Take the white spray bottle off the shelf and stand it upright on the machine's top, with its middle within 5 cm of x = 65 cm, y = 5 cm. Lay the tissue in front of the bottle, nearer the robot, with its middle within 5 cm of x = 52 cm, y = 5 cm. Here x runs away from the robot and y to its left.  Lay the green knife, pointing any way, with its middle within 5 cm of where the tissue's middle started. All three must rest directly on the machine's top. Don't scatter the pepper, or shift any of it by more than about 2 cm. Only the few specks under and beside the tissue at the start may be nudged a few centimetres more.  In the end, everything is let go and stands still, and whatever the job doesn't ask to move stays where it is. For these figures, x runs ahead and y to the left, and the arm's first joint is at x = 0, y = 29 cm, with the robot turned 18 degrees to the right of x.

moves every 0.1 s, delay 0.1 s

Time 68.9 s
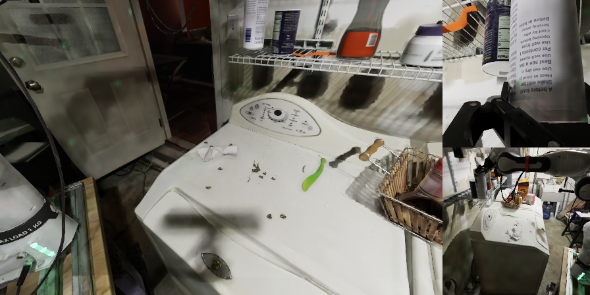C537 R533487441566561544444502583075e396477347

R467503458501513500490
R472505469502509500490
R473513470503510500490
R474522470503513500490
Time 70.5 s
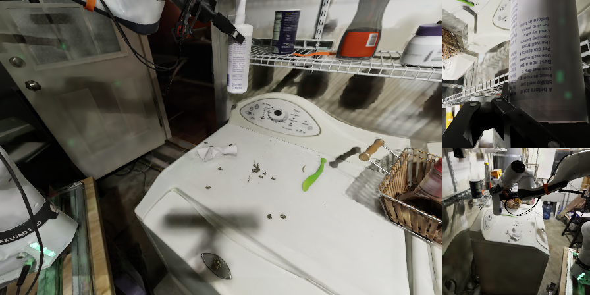C537 R518520416579562503495501600075e384469332

R504534501500507498490
R505536499500505498490
R505542497500504498490
R504533498500503498490
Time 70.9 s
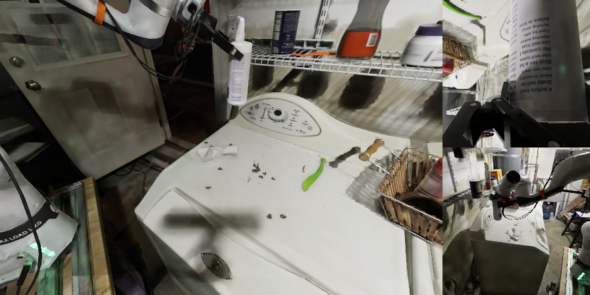C537 R518532416579562497503501600075e386470336

R505535499
R506537500
R506543499
R506548498
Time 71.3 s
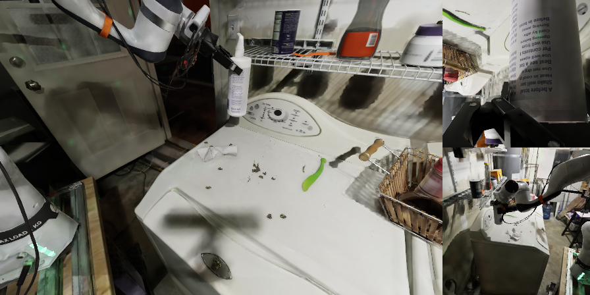C537 R518543415579561494506502600075e387471339

R506549499
R506538500
R505532501
R505527502
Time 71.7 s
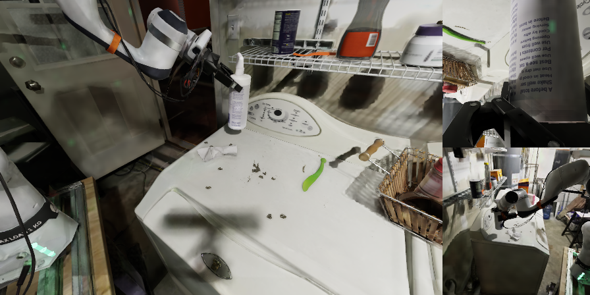C537 R518556414579561494506502600075e390473343

R505524501
R505521501
R505518500
R504515500
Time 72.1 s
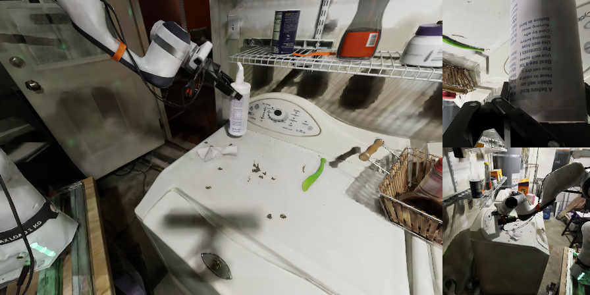C537 R519564414579561494506502600075e391475346

R504513500
R504511500
R504511500
R504511499
